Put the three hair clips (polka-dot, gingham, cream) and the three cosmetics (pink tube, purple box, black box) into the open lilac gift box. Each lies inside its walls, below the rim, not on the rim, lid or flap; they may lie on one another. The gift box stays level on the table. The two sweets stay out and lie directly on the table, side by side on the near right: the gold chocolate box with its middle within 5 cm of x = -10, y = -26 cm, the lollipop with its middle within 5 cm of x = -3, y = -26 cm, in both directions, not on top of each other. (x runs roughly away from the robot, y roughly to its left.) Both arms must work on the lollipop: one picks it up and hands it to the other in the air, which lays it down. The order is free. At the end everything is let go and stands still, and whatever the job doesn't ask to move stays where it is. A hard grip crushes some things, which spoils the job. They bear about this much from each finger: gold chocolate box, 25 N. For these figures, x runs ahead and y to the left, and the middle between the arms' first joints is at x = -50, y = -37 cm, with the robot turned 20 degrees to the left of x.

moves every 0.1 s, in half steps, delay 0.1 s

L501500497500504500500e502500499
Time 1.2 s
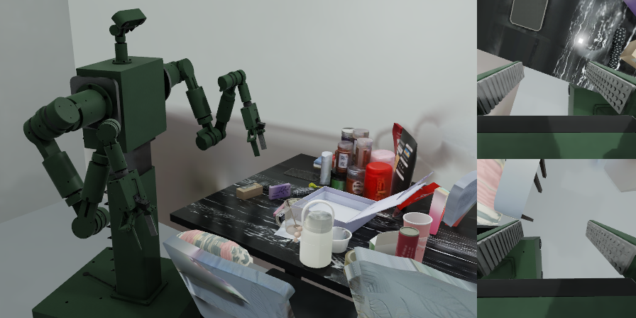C521 R433695585529595488463499407087e386683596 L525696783527596490466500406086e475679808

L504500488502512499500e504496500
L509500473504522499500e511494500
L511500460506534500500e516490498
L512502451506544500500e520486497
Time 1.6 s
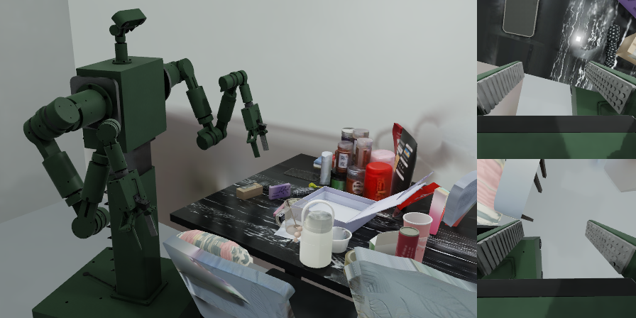C521 R433695585529595488463499407086e386683596 L526696777525596488450502414086e477678808

L510502441506552500500e523484498
L506504436508558499500e527482499
L504506430508564499500e527480499
L499508428506566500500e529476498
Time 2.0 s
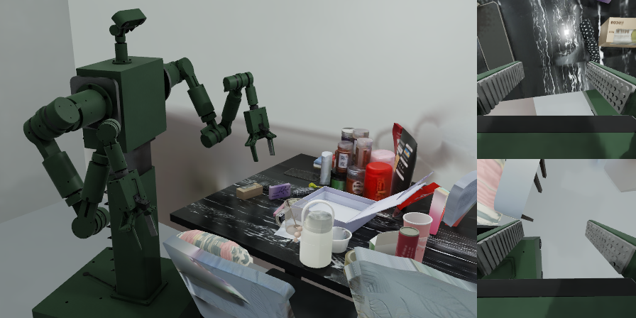C521 R433695585529595488463499407086e386683596 L528697763519597483417506445086e483674808

L493510428504568500500e529474498
L485512431505570502500e531472497
L480514435505570502500e533468496
L475516439504568505500e532468499
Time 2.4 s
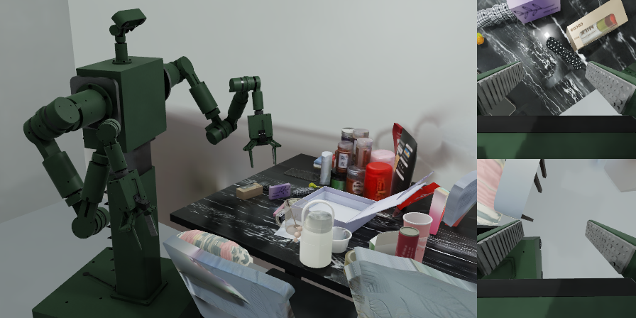C521 R433695585529595488463499407086e386683596 L525700747507598479400506497086e489668807

L474516446500564506500e531468497
L472516453498562507500e527470499
L470514460498558507500e527468499
L472512465496550506500e523470500
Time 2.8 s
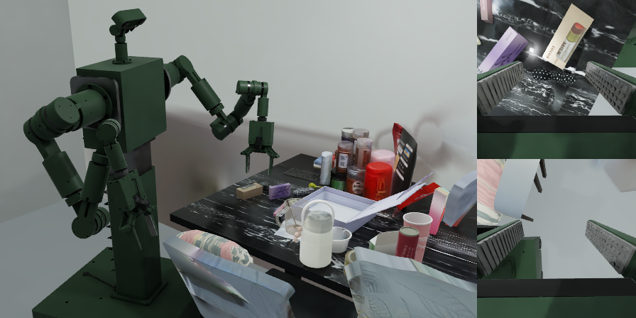C521 R433695585529595488463499407086e386683596 L518703735491597478411501545086e495661807

L474510471494546507500e522472501
L476510477495540508500e519472499
L480508482494532507500e516476498
L484504487493528505500e513480500
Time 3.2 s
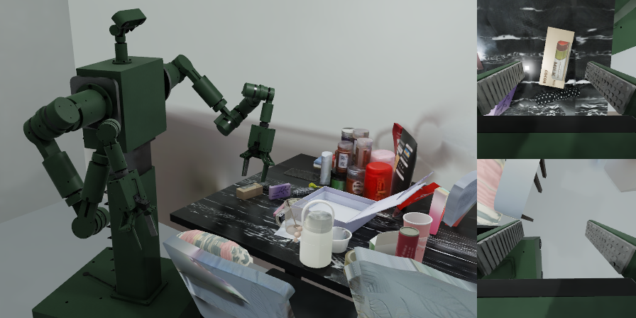C521 R433695585529595488463499407086e386683596 L512706729478595478429500570086e500656806

L488504490495522504500e510482498
L493502492497514503500e508486499
L497500497499508503500e506492498
Le502498499
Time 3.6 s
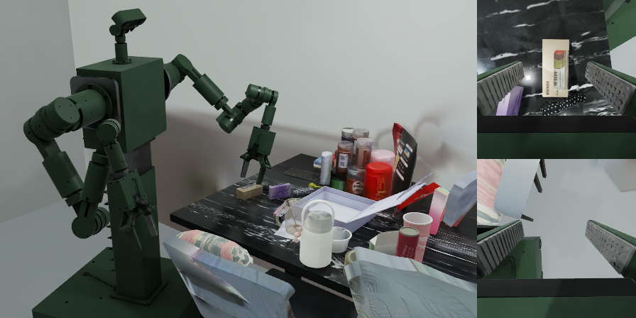C521 R433695585529595488463499407086e386683596 L510706728473594478438500578086e501653807

hold
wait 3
L500512500500500500484
L499524498500500500484
L497526499500500500489
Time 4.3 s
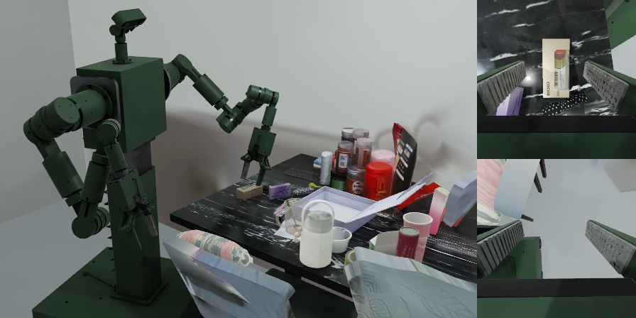C521 R433695585529595488463499407086e386683596 L510708727473594478438500579067e501653807

L498524501
L499526503
L498526501
L500518500
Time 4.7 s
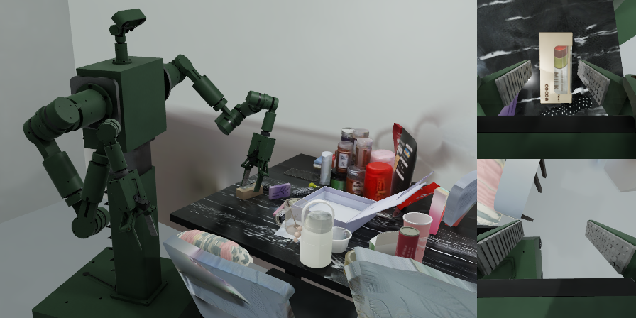C521 R433695585529595488463499407086e386683596 L510714727473594478438501579068e500656807

L500512500
L500506500500500500478
L501500502500500500478
L501500502500500500484
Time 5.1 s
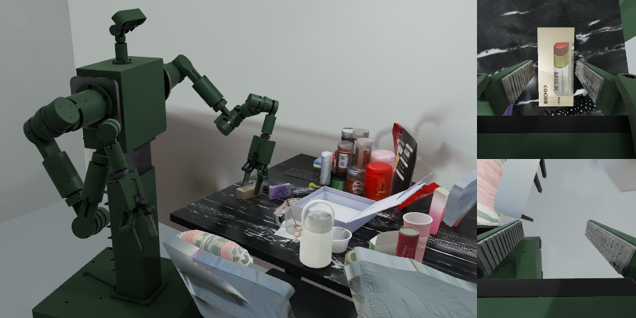C521 R433695585529595488463499407086e386683596 L510715727473594478438501579044e499656807

L500500500
L500500500500500500496
L500500500500500500495
hold
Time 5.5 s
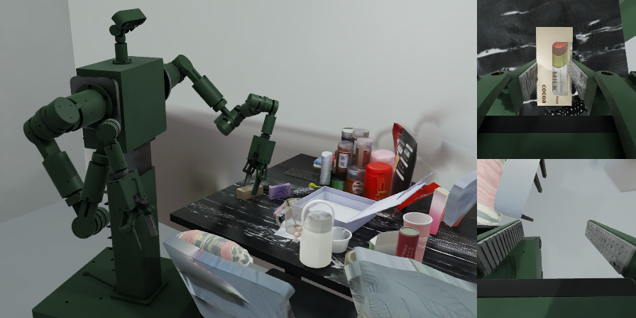C521 R433695585529595488463499407086e386683596 L510715727473594478438501579040e499656807

hold
L499480496
L498462494500498500500
L489454470500490500500
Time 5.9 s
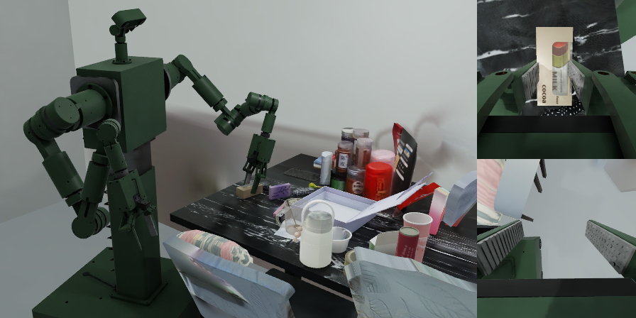C521 R433695585529595488463499407086e386683596 L510711727473594478438500578040e500655806

L479450448500484500500
L486470469499490498500
L497494492
hold
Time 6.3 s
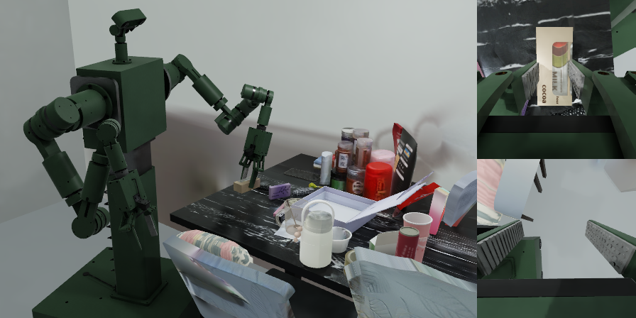C521 R433695585529595488463499407086e386683596 L507705720476594476432501574040e500653801

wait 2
L494504479501498502500e498498482
L476514424500494504500e490498440
L452520364500490504500e477494398
L433520335501488502500e466486372
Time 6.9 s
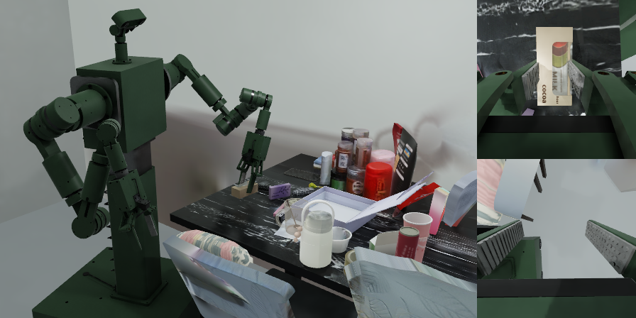C521 R433695585529595488463499407086e386683596 L502708704474593475428499570040e497652790

L425512336501488497500e455478374
L429502364500492496500e455474395
L454498415e469480435
L483498470e488492479
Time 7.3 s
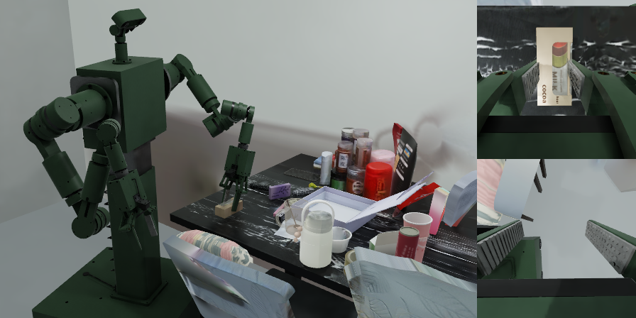C521 R433695585529595488463499407086e386683596 L488710676478594474424500565040e490649769

L496500495
hold
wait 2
L500508500
L500518500
